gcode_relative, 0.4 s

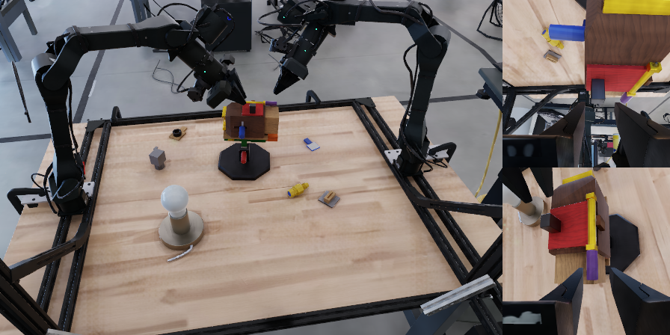R 154 -101 227, -24 60 -77, 91 -15 -40, 22. L 108 1 241, -14 -68 -72, 99 -17 -2, 24. Camera -659 95 726, 72 -11 -69, -15 -99 0

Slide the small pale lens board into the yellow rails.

T1 G91 G1 X0.0 Y0.0 Z0.0 A0.0 B0.0 C0.0 S22.0
T2 G91 G1 X11.8 Y12.8 Z-0.2 A2.7 B-1.5 C-1.6 S25.0
